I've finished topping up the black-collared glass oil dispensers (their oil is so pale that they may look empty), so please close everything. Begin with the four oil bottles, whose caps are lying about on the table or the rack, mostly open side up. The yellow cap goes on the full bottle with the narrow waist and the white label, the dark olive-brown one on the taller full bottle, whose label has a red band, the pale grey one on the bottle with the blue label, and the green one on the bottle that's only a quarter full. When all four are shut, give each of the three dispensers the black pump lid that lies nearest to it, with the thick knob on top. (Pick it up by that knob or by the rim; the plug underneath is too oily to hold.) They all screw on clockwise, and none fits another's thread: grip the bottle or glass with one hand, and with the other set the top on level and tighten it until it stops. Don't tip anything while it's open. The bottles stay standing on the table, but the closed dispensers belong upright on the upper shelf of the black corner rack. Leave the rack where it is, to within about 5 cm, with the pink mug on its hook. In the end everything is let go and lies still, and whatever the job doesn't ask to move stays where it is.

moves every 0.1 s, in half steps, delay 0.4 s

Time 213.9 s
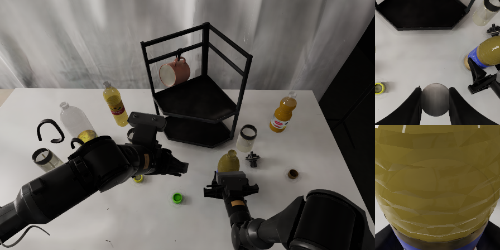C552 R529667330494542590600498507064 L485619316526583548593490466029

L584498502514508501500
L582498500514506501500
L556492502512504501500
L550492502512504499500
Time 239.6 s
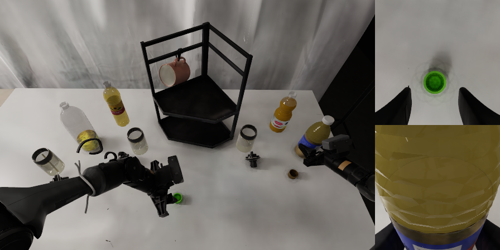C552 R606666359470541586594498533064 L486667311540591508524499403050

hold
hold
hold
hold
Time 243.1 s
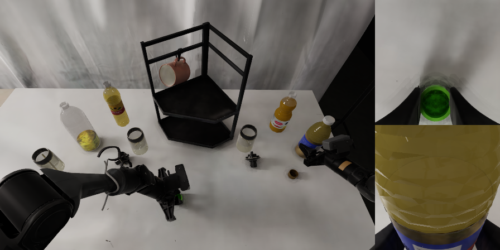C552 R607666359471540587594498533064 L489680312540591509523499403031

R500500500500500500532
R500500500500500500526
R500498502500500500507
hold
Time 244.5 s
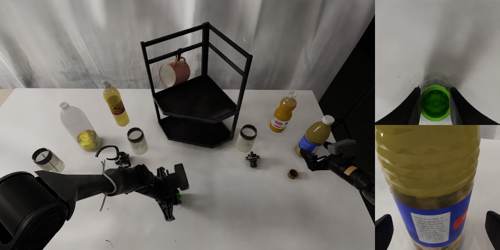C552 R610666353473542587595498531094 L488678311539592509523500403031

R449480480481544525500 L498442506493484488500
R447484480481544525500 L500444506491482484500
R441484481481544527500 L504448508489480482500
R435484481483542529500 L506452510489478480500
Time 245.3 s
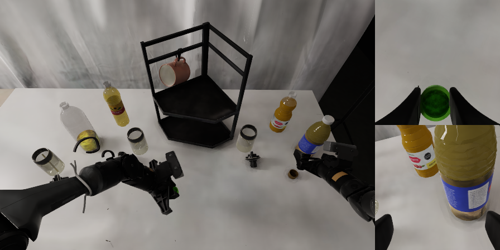C552 R596656340495554584598520493094 L488663311546589508534491406031

R439480489487520529495 L508460510493482480500
R450480494491514522500 L508464510493486484500
R446474496491516526494 L506464508493486484500
R436468495487516531495 L506460508491484482500
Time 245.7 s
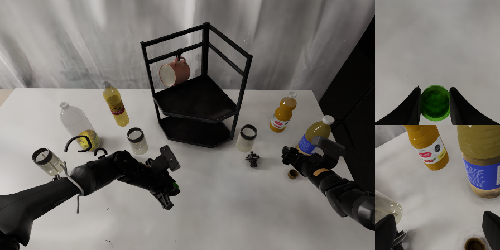C552 R585654338501560580591532475088 L488658312552585509543484411031

R448472496491512524500 L506464508493486484500
R448472492487514529495 L506462508493484482500
R441468489484514535495 L506456508491484480500
R427462485480512541493 L506452508489480478500
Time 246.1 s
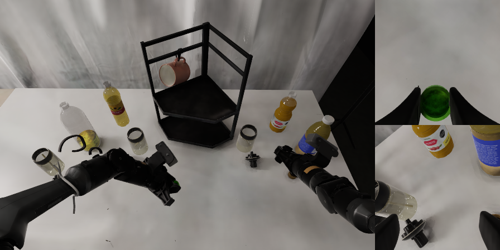C552 R576652336499566575584542464081 L489655313556582510548477416031

R423460481478510545495 L506450506489480476500
R421460481476508545493 L506448508489480476500
R423458479476506543495 L506448508489480476500
R423458479476504543493 L506450506489480476500
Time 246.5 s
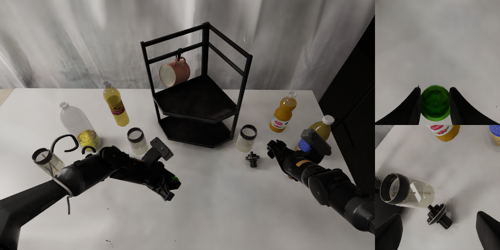C552 R567648334494571570572552453075 L489650314561578512554470421031

R423456479476504545495 L506450506489480474500
R423456479476504547494 L504452506489480474500
R425456479476504547495 L504454506487482475500
R425458479476502545494 L502454504487482475500
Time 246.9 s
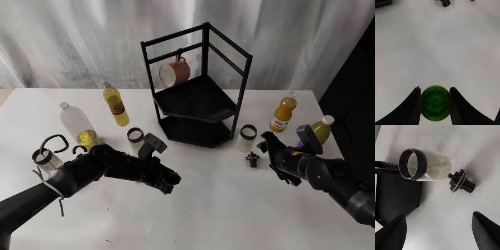C552 R554642331479577561554560442066 L490644315568572515559460430031

R425458479474500545500 L502454504487482475500
R427460479472500545500 L502452504489482474500
R427462479472500547500 L504454504489482474500
R429460481472498547500 L502454504489482474500
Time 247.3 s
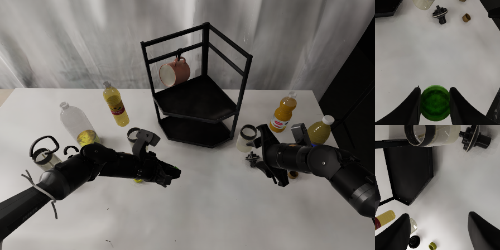C552 R542636328462577552536564432058 L491638316574565519561449439031

R429460481472498545500 L502454504487484475500
R431458483472498545500 L502452504487484475500
R433458483472498545500 L502452504487484475500
R433456483470496545500 L500450504489484474500
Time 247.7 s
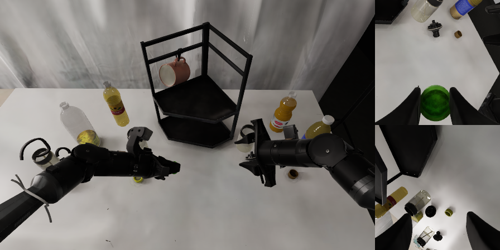C552 R530629324443571541520561423056 L491632317578558523560439449031

R433456483470494545500 L500452504489484472500
R433454481470494545500 L500452504489484472500
R435452481470494545500 L500452504489484472500
R437452481470492543500 L498454504489486474500
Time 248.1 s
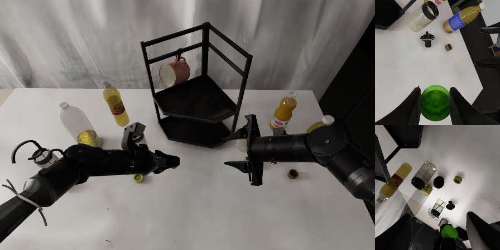C552 R520623322427560533505552415056 L491626318582550527557428460031

R441456483474492539500 L498456504491488476500
R451464484477492533500 L498462502493490480500
R457472488483494525500 L500468502495492482500
R462480492487496519500 L500472500495494484500
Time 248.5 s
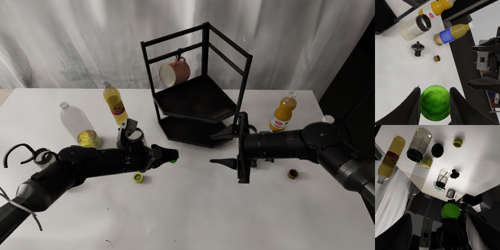C552 R510616320414545523495538408056 L491620320585542532551419470031

R466484494491496514500 L500474500497496486500
R472486495492496510500 L500476500497496488500
R474488499492498510500 L500478500500498490500
R476488499492498508500 L500478500500498490500
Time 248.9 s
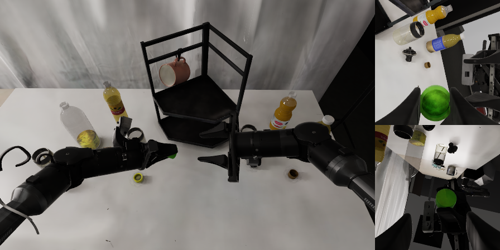C552 R503611318407533517492527404056 L491616321586536536546414477031

R476490499492498508500 L500478500500498490500
R478490501494498508500 L500478498500498490500
R484492503496500506500 L500482498500498492500
R490494502 L500484498500500494500
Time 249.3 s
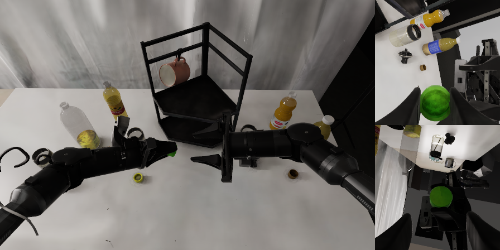C552 R499610317405529514492523403056 L491615321587534537543412479031

R494494502 L500486498
R494494502 L500486498
R494496502 L500486498
R494496500 L502490498
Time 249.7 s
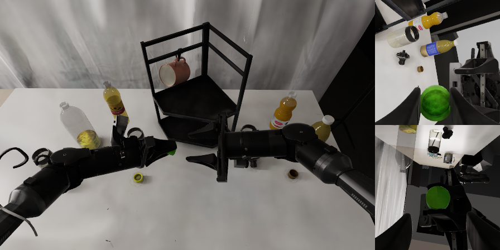C552 R496609317404526513492520402056 L491613321587532538541411481031

R496496500 L502492500
L500496500
hold
hold
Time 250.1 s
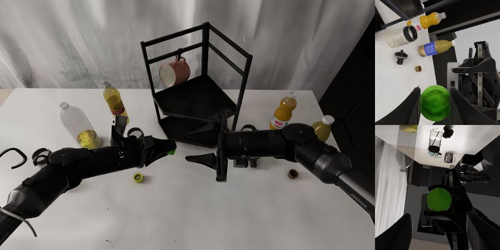C552 R496609317404526513492520402056 L491612321587531538540410481031

hold
hold
R482508501
R466512504
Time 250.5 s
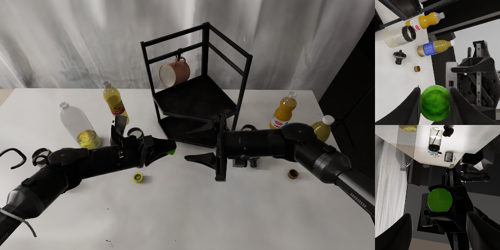C552 R495608317404525513492520402056 L491612321588530538539410481031

R460516504
R468512505500498500500
R474508505
R478506505
R480504503
R482504503
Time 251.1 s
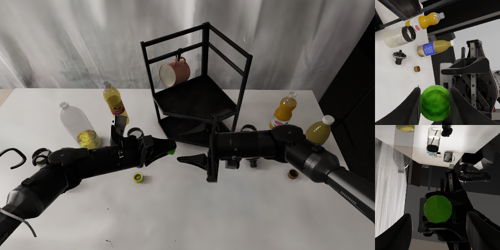C552 R490610317404526513492518402056 L491612321588530538539410481031

R484504503
R484504503
R486504503
R490502502
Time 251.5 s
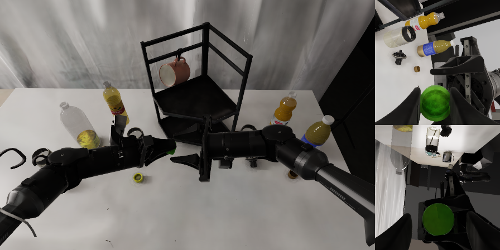C552 R487612318404526512493517402056 L491612321588530538539410481031

R496500502
R498500500504500500495
R500500500504500500495
R500500500504500500494
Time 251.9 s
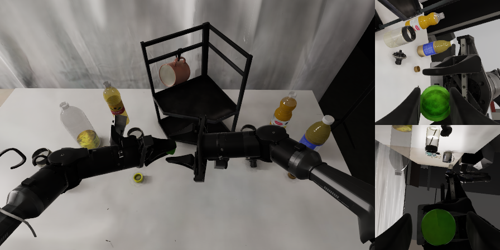C552 R484612318404526512492517402056 L491612321588530538539410481031

R502500500504500500494
R502500500502500498494
R502500498502500498494
R500500498500500500494
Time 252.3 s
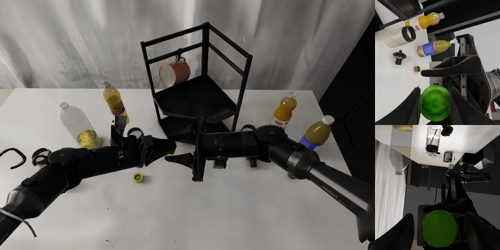C552 R484612318404525512492517402051 L491612321588530538539410481031

R500500498500500500494
R500500498500500500494
R500500498500500500494
R502500498500500500494
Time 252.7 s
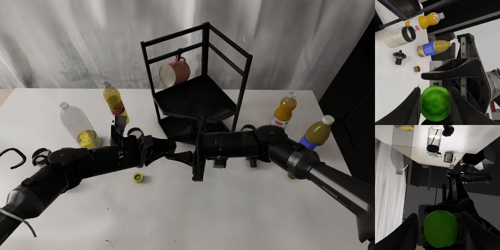C552 R484612319404525513492518402043 L491612321588530538539410481031

R502500498500500500494
R502500500500500500494
R500500500500500500494
R500500498500500500495
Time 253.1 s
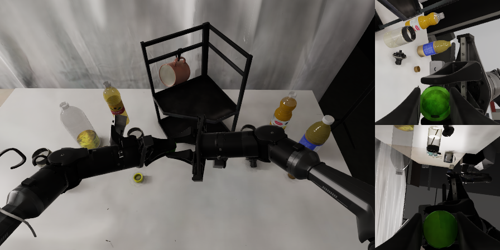C552 R483613319404525513492518402034 L491612321588530538539410481031

R500500498500500500495
R502500500500500500507
hold
hold
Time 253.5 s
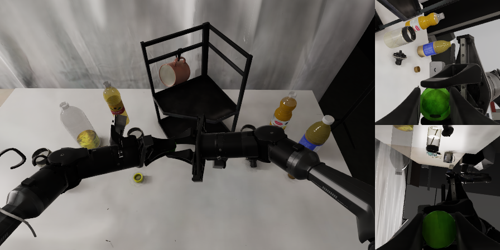C552 R483613318404525512492518402031 L490612321588530538539410481031

hold
L500500502500500500519
L500500502500500500519
L500500500500500500511
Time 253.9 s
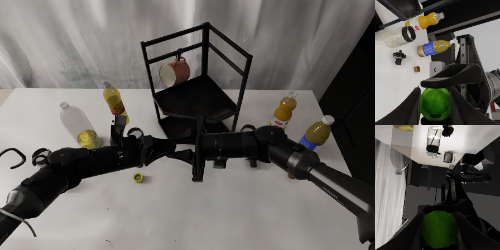C552 R483613318404526513492518402031 L491612321588530538539410481031

hold
hold
hold
L490496500
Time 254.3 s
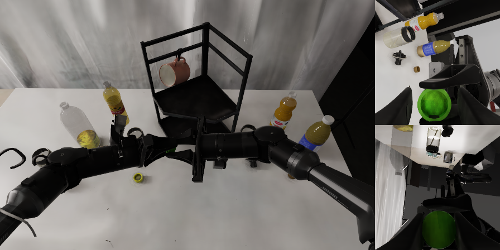C552 R483613318404526512492518402031 L491612321588530538539410481049

L480492499
L466488496
L458486492500500502500
R500500502510496498500 L454494494500496506500
R502500504518492495500 L452504498501492512500
R504500508532488491500 L452516508501486516500
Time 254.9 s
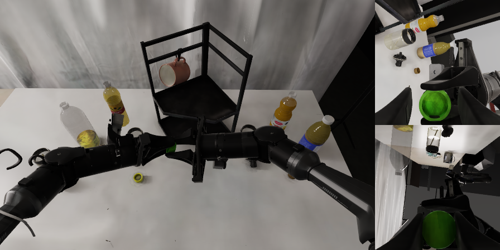C552 R483613318404526512492518402031 L488611322587530539539410481049

R507502512540484488500 L457526514499482520500
R509506514543484486500 L459534518501480522500
R509508514543482486500 L457540524501476524500
R509510514543482486500 L457542524501476524500
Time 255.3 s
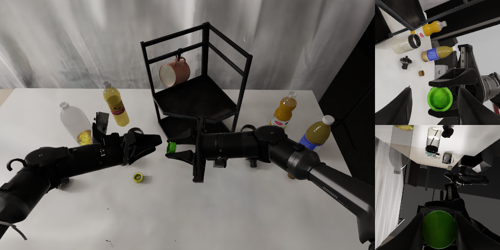C552 R484613318404526511495524403031 L480609322585532542543412481049

R509510516545482486500 L457542524501474524500
R511510516545482486500 L457542524501476524500
R511510516545482486500 L457542522501476524500
R511510516543482486500 L455542522501476524507
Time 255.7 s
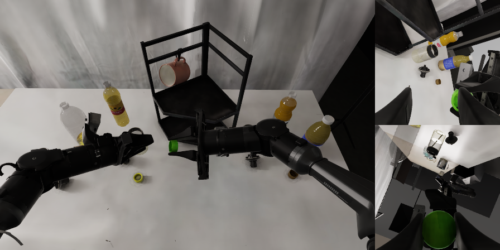C552 R485612319405530509506547412031 L474613325576540552554418483049

R509510518543480486500 L455542522503476524507
R509510518543480486500 L453542520503476524509
R511510518543480486500 L453542520503476524506
R511510518545480486500 L451540520503476524509
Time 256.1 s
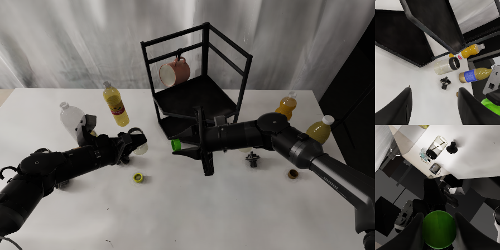C552 R487613321407535507519566428031 L467618329564547561566426489051

R511508518545480486500 L451540520503476524507
R511508518545480486500 L449540520503476522509
R511508518543482486500 L449542520503478522506
R511510520543482486500 L449542522501478524508
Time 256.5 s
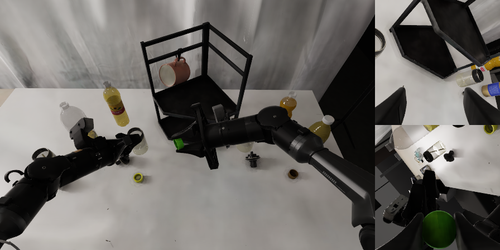C552 R489614323408540506531580449031 L460624333549552569576435495062

R511510520543480484500 L451544522501478526506
R511508520543480484500 L449544520503478526509
R511508520543480484500 L449544520503478524506
R511508520543480484500 L449542520505480524509
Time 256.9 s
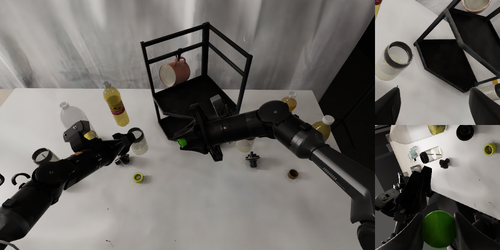C552 R490614325411545506542587474031 L452628337535555576583444503074

R511508522543478484500 L449540518505480526506
R513508521543478484500 L449538518505480526509
R513508521543478484500 L449536518505480526506
R513508521543480484500 L449536516505480524507
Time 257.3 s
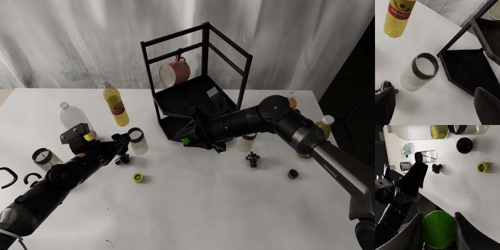C552 R492615327414550507550586500031 L444633340519556581588455511085

R511508524543480484500 L449536516505480524505
R511506524543478484500 L449536516505480524500
R511506526545478484500 L451534516505482526500
R513506525543478484500 L451532514507482526500
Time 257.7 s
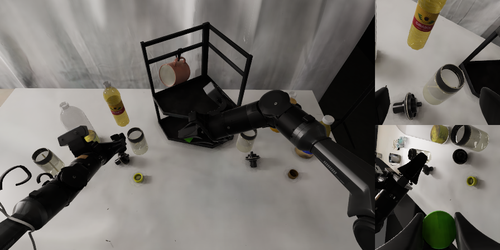C552 R494615329417555508555579527031 L436638343503555584592465519096

R513506525543480484500 L453532514507484524500
R513504525543480484500 L453530514509484524500
R511504526543478484500 L453530514509484524500
R511502528543478482500 L452528512509484524500
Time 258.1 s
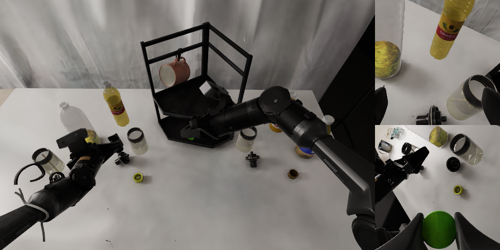C552 R496615332420559511556565552031 L427643346487552584593476529099

R511500530543480482500 L452528512509484524500
R513502529543480482500 L452526512509486522500
R511502530543480482500 L453526514509486520500
R509502530541480484500 L457522518509490516500
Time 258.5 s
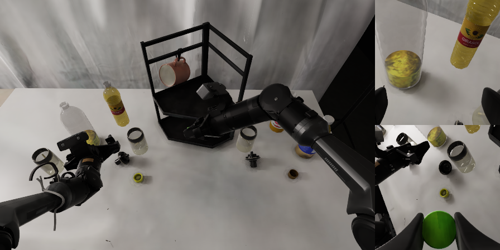C552 R498615334424563514551546572031 L419648349473547584592487537099

R507500530537484486500 L465516522509492514500
R505500528532486489500 L475508523508496510500
R503500524522494493500 L485502519506498506500
R503500522518496493500 L489502517506500504500
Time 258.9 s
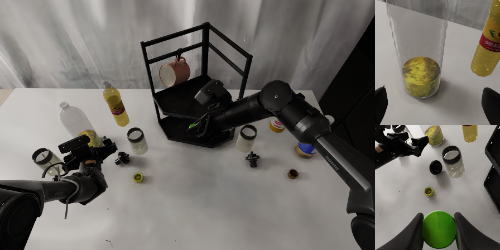C552 R500615336428567518543524587031 L411652351461541583590496544099

R503500522516496495500 L491502516506500504500
R503500520518494493500 L491502518
R501498520518494495500 L491500518
R503500522518496493500 L491502518
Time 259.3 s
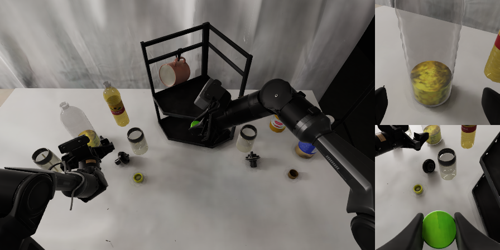C552 R501615338430568521536509593031 L407655354457538582588500547099

R501500522518496495500 L493502516
R501500520512498497500 L497500512
R499498516508500498500 L498498508
R499500516506504500500 L500498506
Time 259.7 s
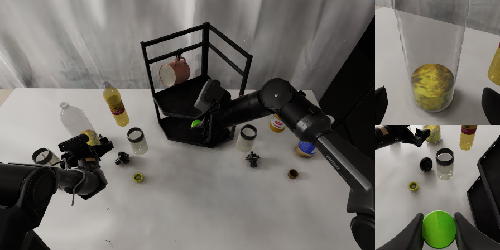C552 R501615339431569522532501595031 L405656356456537582588500547099

R499500514 L500498504
R499502514 L500498504
R498502510 L502498504
R498504506
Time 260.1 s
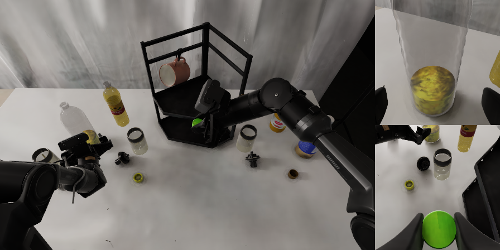C552 R502615340432569524529496596031 L404656357456537582588500547099

R500504504
hold
hold
hold
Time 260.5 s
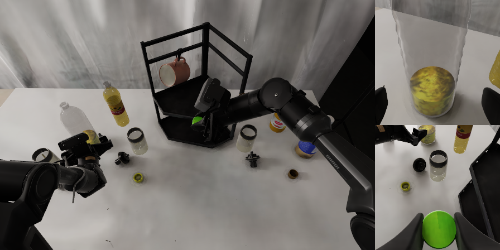C552 R502614341432568526531494595031 L404656357456536583588500547099

hold
L491506514
L479512529
L472514539
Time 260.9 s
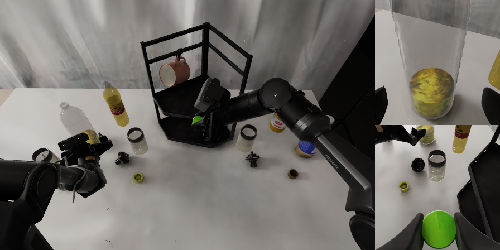C552 R502614342432568527531494595031 L404656358456535583588500547099

L472514541500500500500
L481514529
L485514525
L487514521
L487512521
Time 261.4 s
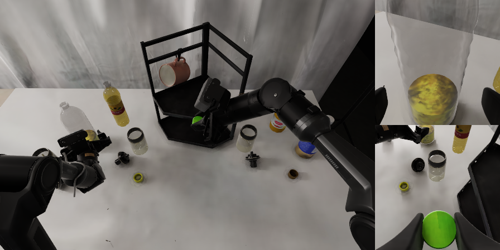C552 R502615342432568527531494595031 L401657362456534583588500547099

L491510512
L492510510
L493510512
L493510514
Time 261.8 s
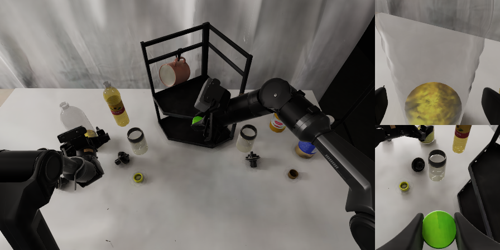C552 R502615342432568527531494595031 L399658367456533583588500547099

L493510514
L491510512
L494508508
L496506504
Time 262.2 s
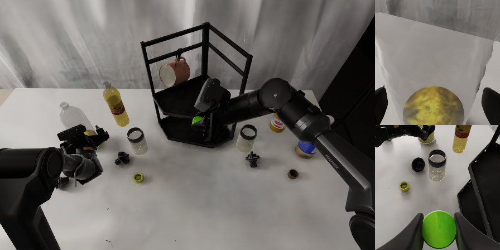C552 R502615342432568527531494595031 L397659369456533583588500547099

L498506500
L498504500496498500460
L500504498496498500460
L500504498496500500460
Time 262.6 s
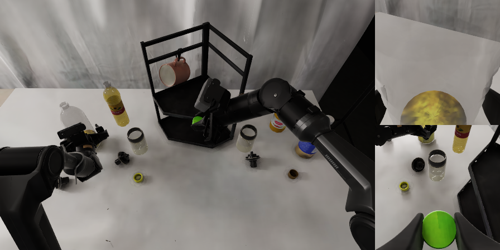C552 R502615342432568527531494595031 L396660371456534583588500547099

L500506498496500500460
L500504498498500500460
L502504498498500500460
L502504498
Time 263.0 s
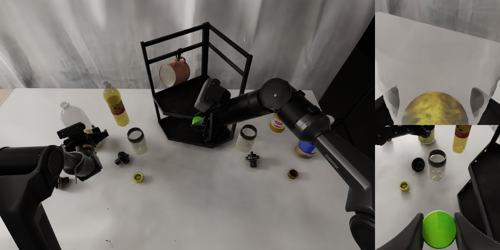C552 R502615342432568527531494595031 L396660372456534583588499547075

L500504498
L500504498
L500504498
L500504498
hold
hold
L500504498
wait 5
L498486504504500502490
L496468508510500506490
L496440508510500506490
L496414508510500506490
L506390510512506503490
L515368513518510503490
L529360517522518503490
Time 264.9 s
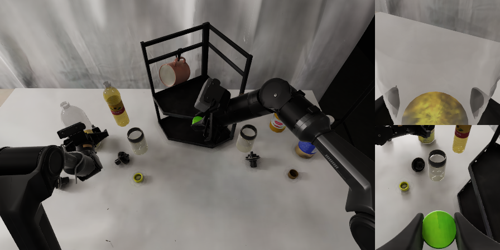C552 R502615342432568527531494595031 L396660372456534583588500547075

L541364518524526505490
L553372516524532505490
L559376511522534505490
L562378505522534503490
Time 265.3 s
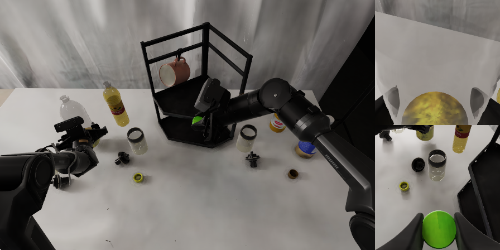C552 R502615342432568527531494595031 L399653371460539583590501543075

L562380501522534501490
L562378497522530501490
L562378495524528499490
L566376495524528497490
